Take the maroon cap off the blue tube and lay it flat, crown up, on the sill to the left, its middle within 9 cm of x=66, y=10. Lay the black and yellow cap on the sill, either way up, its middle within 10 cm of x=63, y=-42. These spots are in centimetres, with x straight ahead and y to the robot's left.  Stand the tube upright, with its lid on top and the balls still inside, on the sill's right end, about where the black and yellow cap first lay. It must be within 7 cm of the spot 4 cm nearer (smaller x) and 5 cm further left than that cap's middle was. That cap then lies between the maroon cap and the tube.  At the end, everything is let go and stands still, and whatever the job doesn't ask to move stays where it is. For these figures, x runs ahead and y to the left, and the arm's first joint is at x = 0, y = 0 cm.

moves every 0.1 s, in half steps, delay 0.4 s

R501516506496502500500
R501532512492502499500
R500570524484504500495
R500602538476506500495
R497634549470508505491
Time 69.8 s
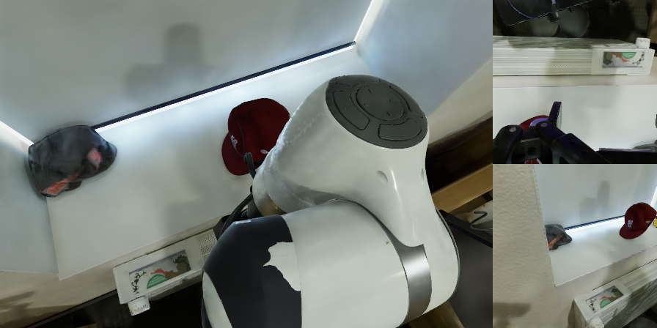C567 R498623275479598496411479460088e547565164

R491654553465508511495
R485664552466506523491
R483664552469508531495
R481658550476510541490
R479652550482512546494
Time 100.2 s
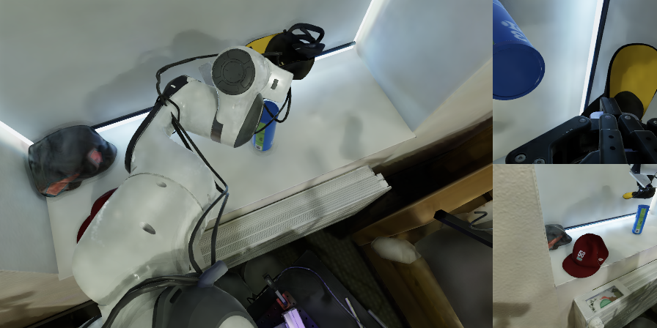C567 R502654383517576563462446575002e471579233

R414504484505512493499
R443502490501510494499
R477498494500508496499
R500494496498506496499
R510494497
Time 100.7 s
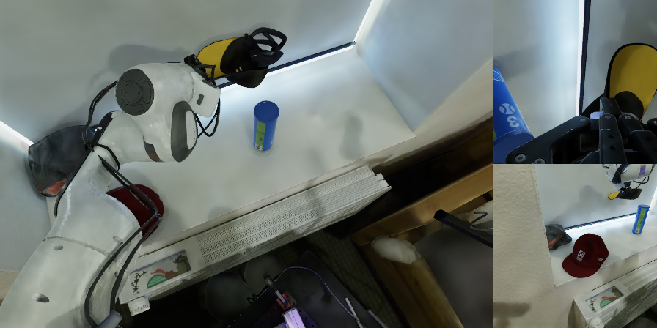C567 R470655378523572566468441575002e455592222

R510494495
R505496493
R503498494
R501498494
R500500496
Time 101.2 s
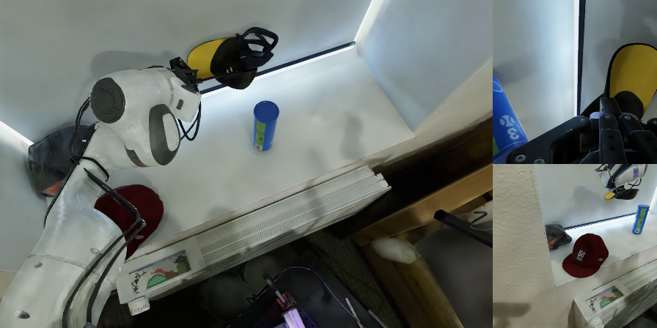C567 R464655378527569567469440574002e450598220

R500500496
hold
hold
hold
hold
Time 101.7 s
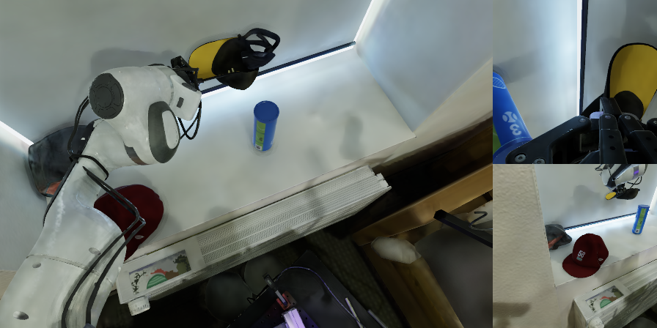C567 R465655378528571565470442576002e450598220

R500518496
R499536494
R501570492
R505602491502498502499
R508620495
R514628501508498501499
R517626504508498501499
R517622506508500501499
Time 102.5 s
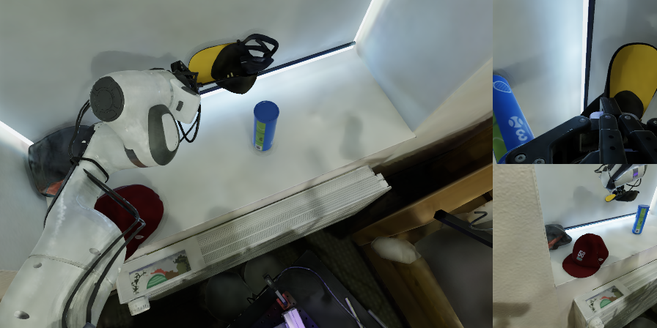C567 R464659376527572564470443577002e450599220

R515616507508500501499
R515614507506500501499
R513612509506500501499
R511612511506500503499
R510602515506500503499
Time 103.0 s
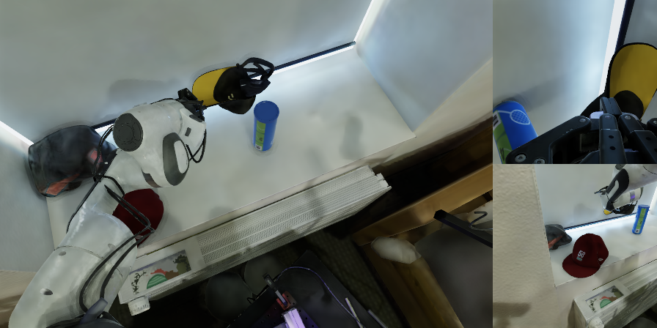C567 R464682374527572564469443576002e448605223

R510594517508500503499
R510574517508500503499
R508556517506502503499
R508534515506502503499
R508518515506502503499
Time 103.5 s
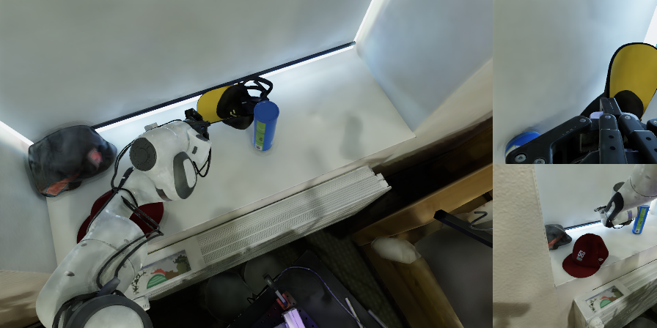C567 R465703373527572564468444576002e447613228

R509512513506500503536
R511508511504500504536
R513508511504500504534
R513510509504502504525
R511510507502500502516
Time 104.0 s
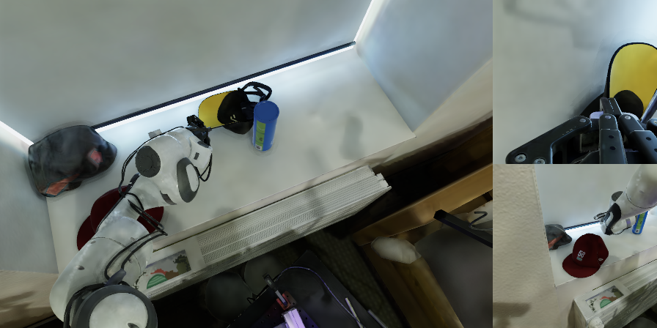C567 R464711374527571565468443576002e446619230

R507510505502498500508
R502506502
hold
hold
hold
